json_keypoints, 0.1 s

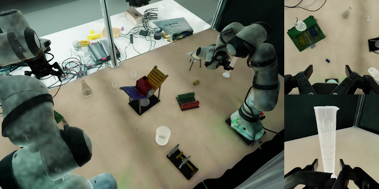R 387 -791 111, -44 -79 -42, -88 48 0, 61. L 514 494 498, -6 0 -100, -4 -100 0, 88. Camera -189 381 1154, 52 -29 -80, -49 -87 0
{"right": {"points": [439.7, -695.5, 162.3, 423.2, -810.3, 111.4, 351.8, -771.1, 111.3]}, "left": {"points": [521.3, 493.7, 617.6, 512.0, 439.4, 497.9, 516.2, 547.7, 497.6]}}

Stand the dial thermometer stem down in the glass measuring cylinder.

{"right": {"points": [440.7, -693.0, 165.0, 424.7, -808.0, 114.1, 352.9, -768.8, 113.9]}}
